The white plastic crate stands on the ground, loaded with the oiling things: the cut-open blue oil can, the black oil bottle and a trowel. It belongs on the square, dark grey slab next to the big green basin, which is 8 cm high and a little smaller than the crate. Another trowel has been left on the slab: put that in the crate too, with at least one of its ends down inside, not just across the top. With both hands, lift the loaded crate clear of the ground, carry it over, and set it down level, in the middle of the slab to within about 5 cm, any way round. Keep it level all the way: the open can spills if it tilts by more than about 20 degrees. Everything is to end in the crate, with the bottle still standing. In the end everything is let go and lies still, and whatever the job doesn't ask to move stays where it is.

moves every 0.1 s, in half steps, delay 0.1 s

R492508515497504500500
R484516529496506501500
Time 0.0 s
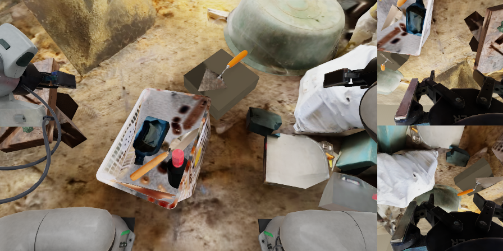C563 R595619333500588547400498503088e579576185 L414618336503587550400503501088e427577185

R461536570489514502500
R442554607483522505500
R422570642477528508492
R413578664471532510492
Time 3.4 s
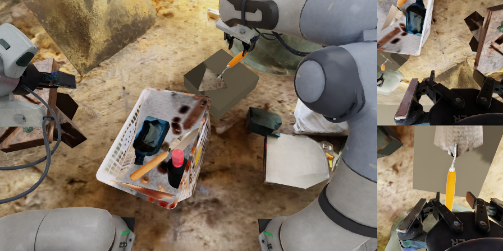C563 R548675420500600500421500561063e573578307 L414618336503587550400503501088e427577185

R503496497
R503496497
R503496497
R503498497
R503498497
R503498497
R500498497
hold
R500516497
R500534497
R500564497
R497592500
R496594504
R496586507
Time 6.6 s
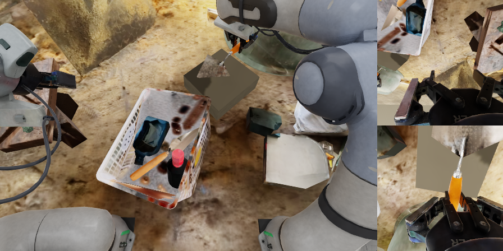C563 R547669419503600500421502561026e571576305 L414618336503587550400503501088e427577185

R480472473498500507490
R485490478498500507490
R489498483498502507490
R489498483498502507490
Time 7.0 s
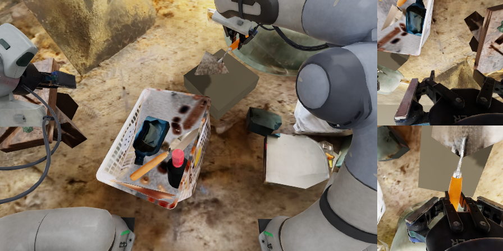C563 R545664417504600500420503560026e571573302 L414618336503587550400503501088e427577185

R489496486500502508490
R489494486500500508490
R489492488500500508490
R489492488500500508490
R489492488500500508490
R489492488500500508490
R489492488500500508490
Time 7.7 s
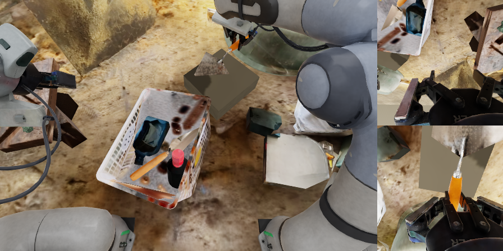C563 R545664416503600500421503561026e571573302 L414618336503587550400503501088e427577185

R492492488500500508490
R495492491
R499496496
R500498497
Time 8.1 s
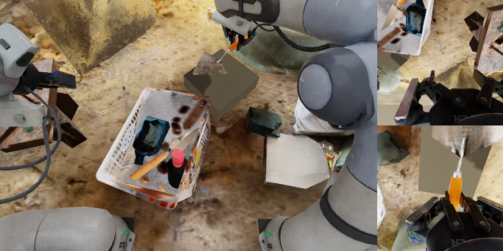C563 R544663415501600499421501562026e571572301 L414618336503587550400503501088e427577185

hold
hold
hold
hold
hold
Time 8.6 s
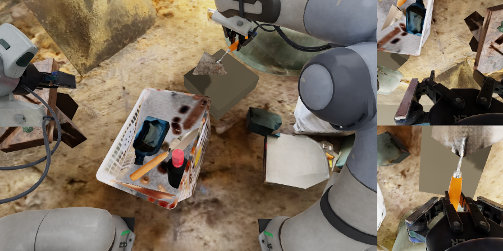C563 R544663414501600499421501562026e571572301 L414618336503587550400503501088e427577185

hold
hold
hold
hold
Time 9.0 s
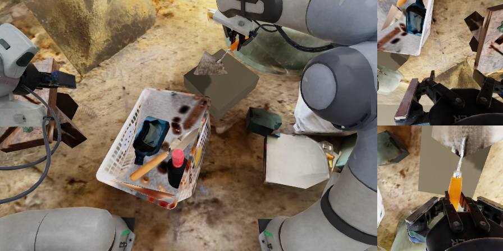C563 R544663415499600500421500561026e572571300 L414618336503587550400503501088e427577185

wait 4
R490494487
R481488474500502497490
R452472435
R429458402499506496490
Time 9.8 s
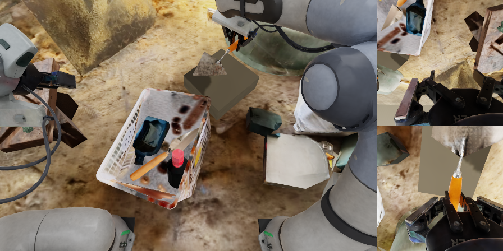C563 R542663413499600499420500560026e571570299 L414618336503587550400503501088e427577185

R405452367500512494490
R394450347502514493490
R392460335500516492490
R395472333500516492490
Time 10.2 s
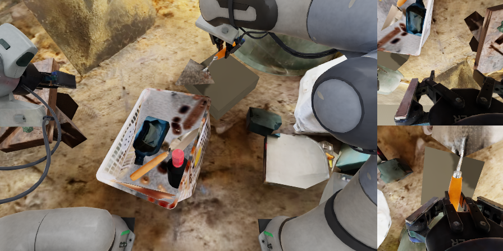C563 R527657396500600498421501562026e569562288 L414618336503587550400503501088e427577185

R399486337502516493490
R400494341502516493490
R401498346503516494490
R398496348503516494490
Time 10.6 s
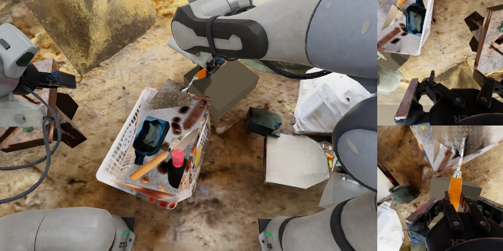C563 R508654368504600497425505566026e566555272 L414618336503587550400503501088e427577185

R398496354502516496490
R400496358502516496490
R408508373503514497490
R416520387504510499490
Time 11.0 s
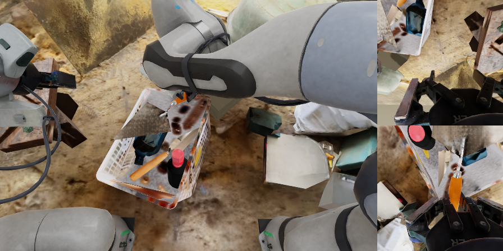C563 R492656345507600496428507569026e564553263 L414618336503587550400503501088e427577185

R439554420503508500490
R458582449503508500490
R479604481503508500490
R487618501501506501490
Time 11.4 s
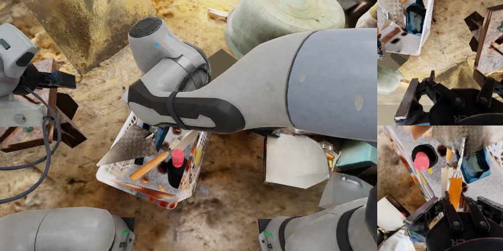C563 R485666332506600497429507570026e563553261 L414618336503587550400503501088e427577185

R488624514
R488626519
R488622522503504497490
R487618524503504497490
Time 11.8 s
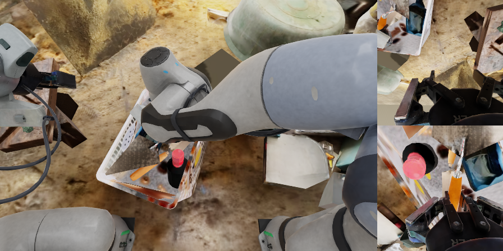C563 R486682331505600496429506571026e560554267 L414618336503587550400503501088e427577185

R485600522503504497490
R484584521504504496490
R485562519504502496490
R484548518506502497490
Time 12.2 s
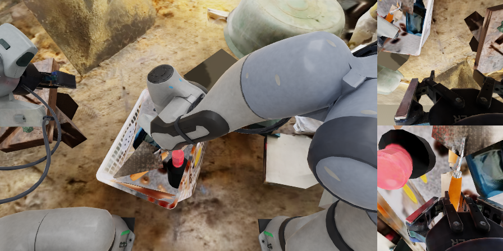C563 R486696332505600495430507571026e556559276 L414618336503587550400503501088e427577185

R482528519506502497490
R482516519506502497490
R484508518506502497490
R485506517504502496490
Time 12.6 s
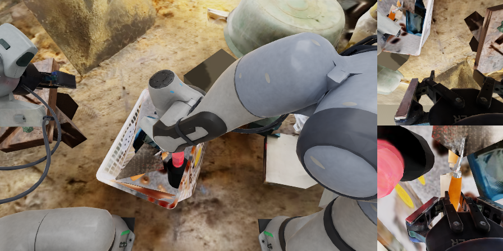C563 R486700332505600495430507571026e555560279 L414618336503587550400503501088e427577185

R485506517504502496490
R485506517504502496490
R485506517504502496490
R485506517504502496490
R485506514
R487506512
R490508510
